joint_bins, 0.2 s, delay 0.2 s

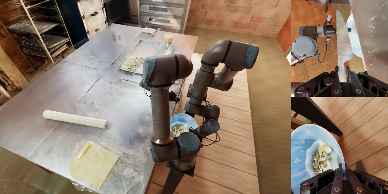R joints 176 -58 133 -156 -105 32, -38 74 -111, 25 -17 -95, -79 53 -30, 6. L joints 30 -59 109 -88 -146 74, 136 -93 73, -94 -4 -34, 34 -27 -90, 25. Camera 77 727 949, 25 -63 -73, -93 -37 0

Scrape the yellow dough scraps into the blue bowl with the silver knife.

128 128 128 128 128 128 0 143 140 92 162 142 139 0
